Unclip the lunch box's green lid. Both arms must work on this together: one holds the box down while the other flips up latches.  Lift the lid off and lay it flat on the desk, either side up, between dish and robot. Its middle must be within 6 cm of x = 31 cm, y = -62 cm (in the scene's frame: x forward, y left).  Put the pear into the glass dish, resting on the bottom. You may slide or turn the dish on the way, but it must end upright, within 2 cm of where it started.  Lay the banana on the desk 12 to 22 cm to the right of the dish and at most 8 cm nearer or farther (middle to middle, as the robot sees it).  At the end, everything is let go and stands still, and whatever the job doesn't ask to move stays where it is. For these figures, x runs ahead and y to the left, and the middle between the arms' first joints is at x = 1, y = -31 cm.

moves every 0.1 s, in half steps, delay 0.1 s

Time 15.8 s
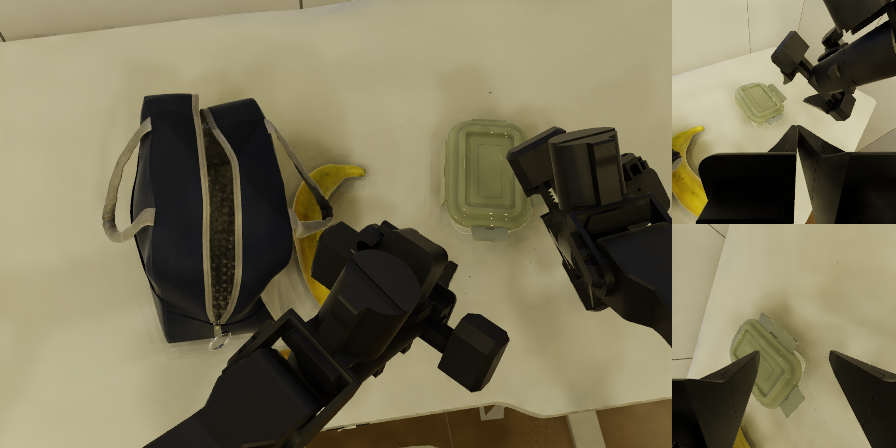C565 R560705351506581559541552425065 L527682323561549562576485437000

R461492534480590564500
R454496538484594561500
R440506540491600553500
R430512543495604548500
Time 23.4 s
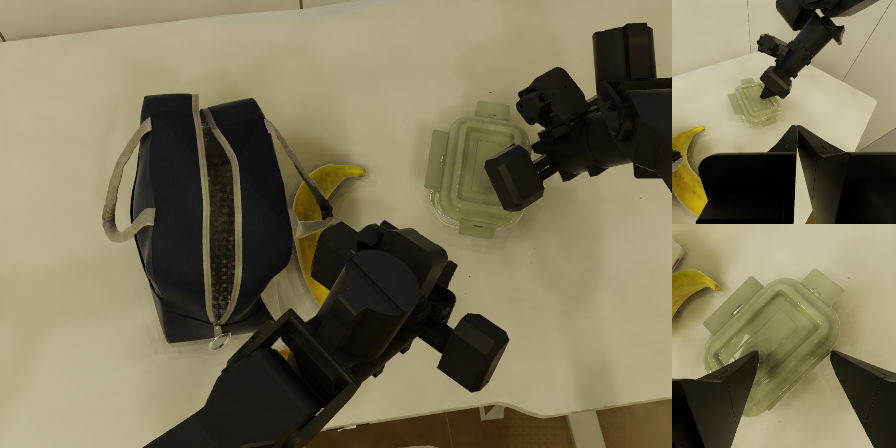C565 R552715369458585531579519558066 L527682323561550562576485437000

R514448499
R508458503
R500486502
hold
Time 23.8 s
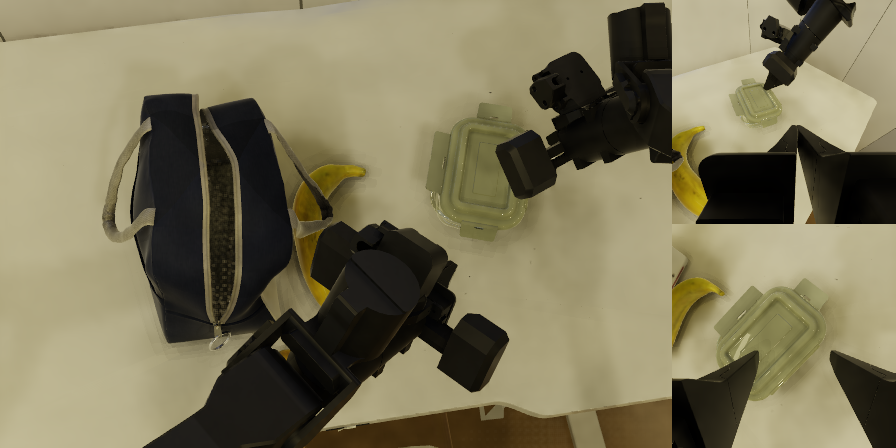C565 R555709368460587529581519555066 L527682323561550562576485437000

hold
hold
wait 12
R509502489510506501520 L506508517496498496500
R518504482520510504520 L511516533491494491500
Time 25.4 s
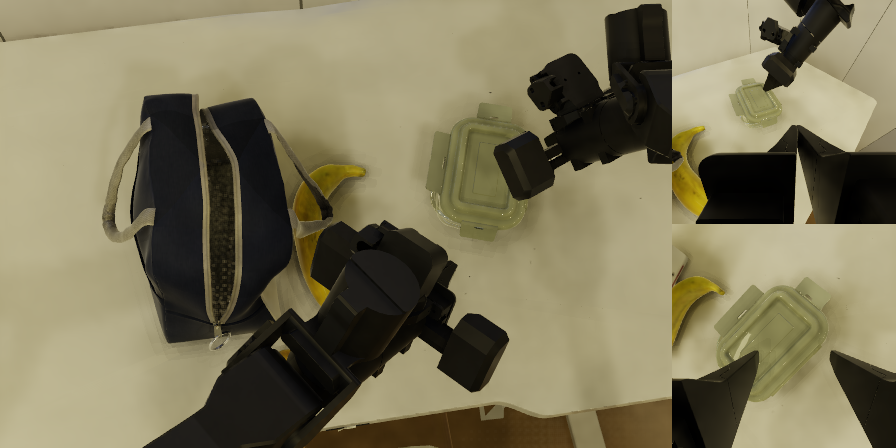C565 R555709368460587530581519555071 L527682323561549562576485437000

R536510459541520508510 L524532569480488482500
R550512444557528512500 L535546596470484475500
R555518433567532514500 L539552612465480470500
R555518433569532515500 L541554614463480468500
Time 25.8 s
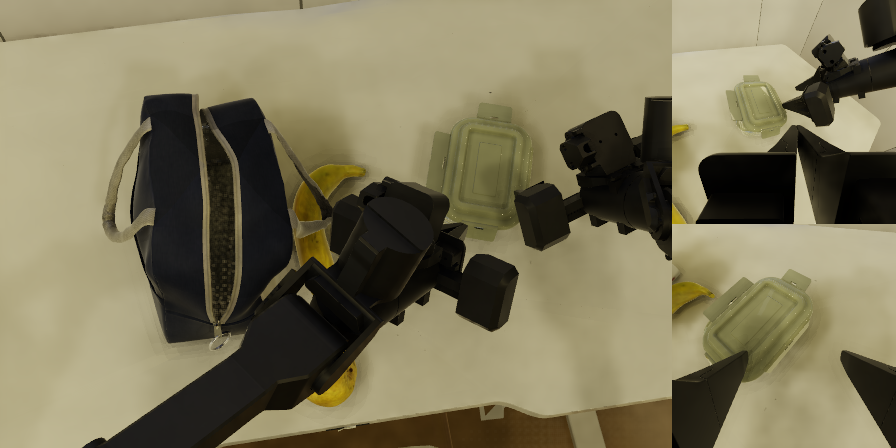C565 R562712359462570560588508546086 L532689338562551561579466448000

R539528451559524514500 L541558614465480468500
R525538470549516515500 L544560611469482471500
R507546495537512512500 L537566580480488482500
R495550508527510507500 L529570549491494491500
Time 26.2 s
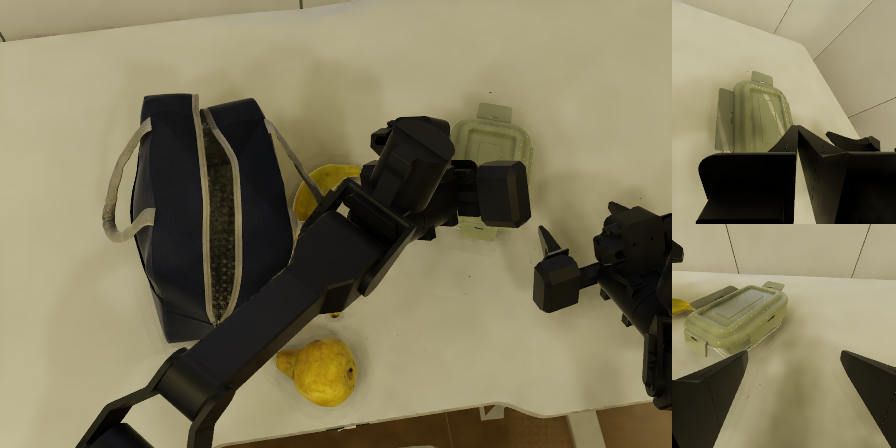C565 R569718352468538587594502533086 L540702360563552558575441470000

R493538511518506504500 L518562520
R497524508510504503500 L507548509
R498510504 L500536500
L498532496
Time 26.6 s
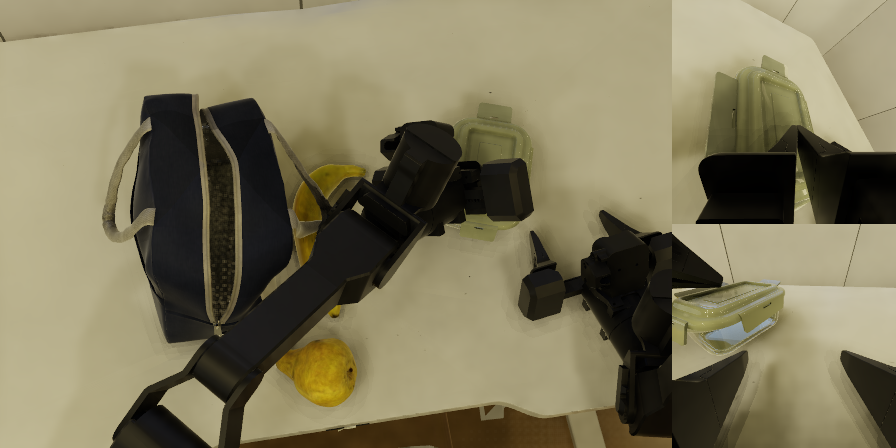C565 R568724353471527592595501530086 L543713364563551558574439473000

L496530496
L497534494
L496530496
L498526496
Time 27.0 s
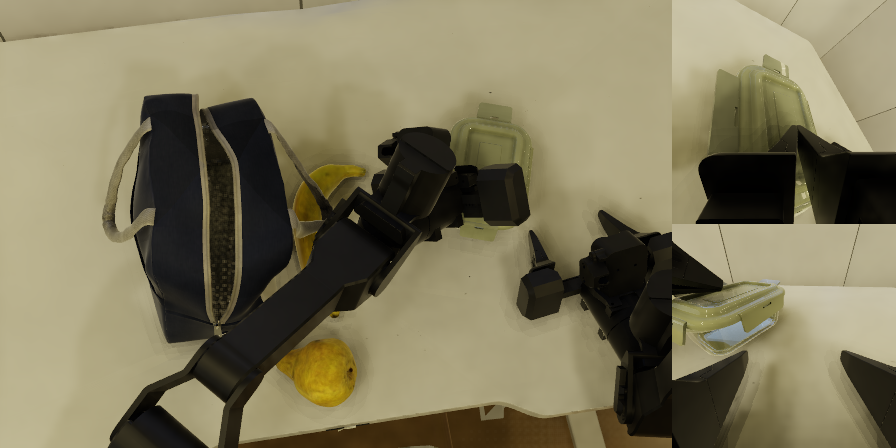C565 R568724353471526592596501529086 L543714364565548559573438471000

L498524496
L498524496
L498526496494500503500
L496526496494500503500
L496524496
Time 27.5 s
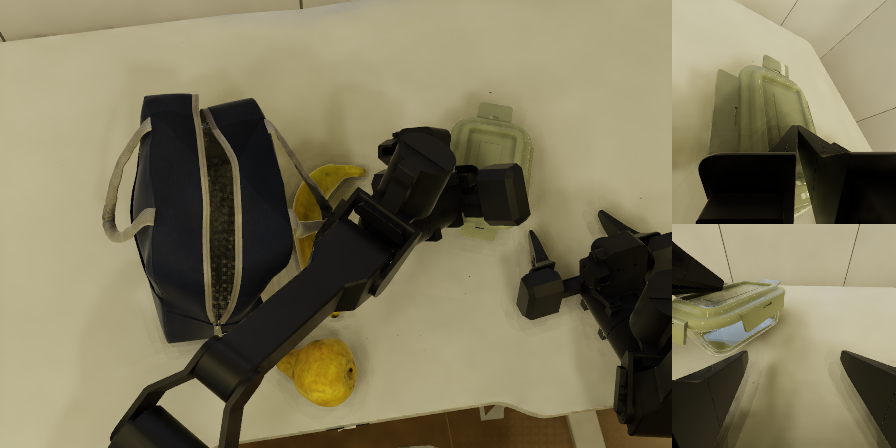C565 R568724353471526592596501529086 L543714364565548559573438471000

L496526496
L498524496
L498524496
R493502511 L498524496
R490506523 L498524496
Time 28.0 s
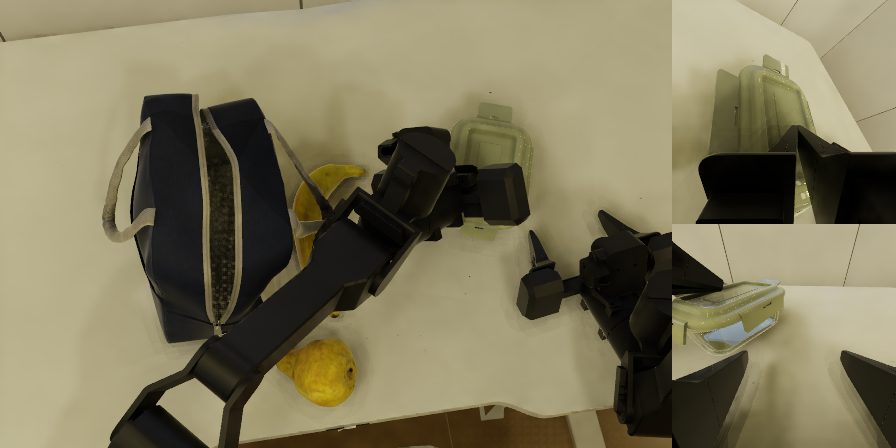C565 R568725354471526592596501529086 L543714364565548559573438471000

R485504533 L498524496
R484502537 L498524496
R487502527 L498524496
R492500517 L498524496
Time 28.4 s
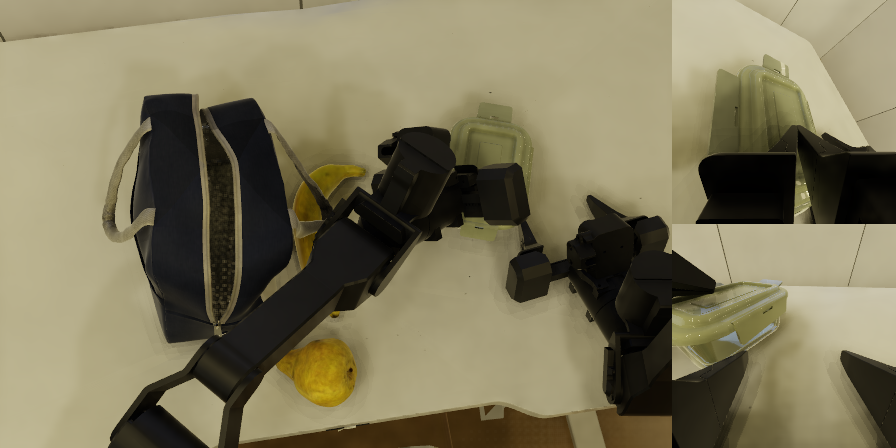C565 R565725359471526592596501530086 L543714364565548559573438471000

R497494506 L498524496
R500486502 L498524496
R502486500 L498524496
R502486500 L498524496
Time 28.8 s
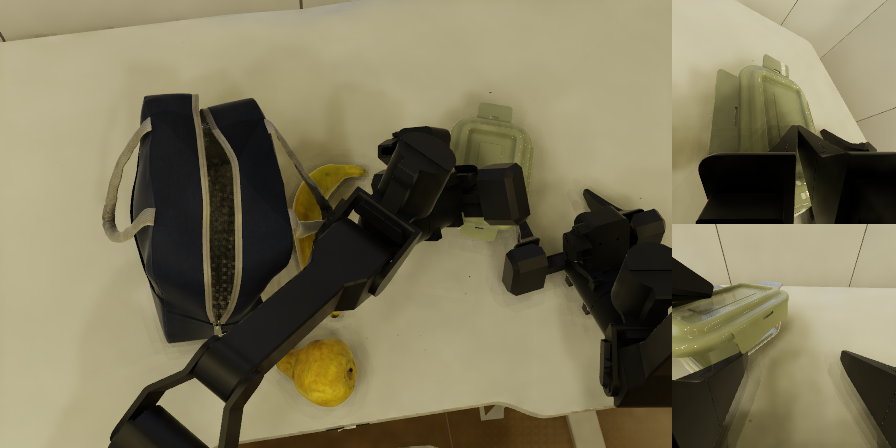C565 R565725361472528592596501529086 L543714364565548559573438471000

R506486499 L498524496
R510488499 L498526496
R512488499 L498526496
R512486499 L499526494
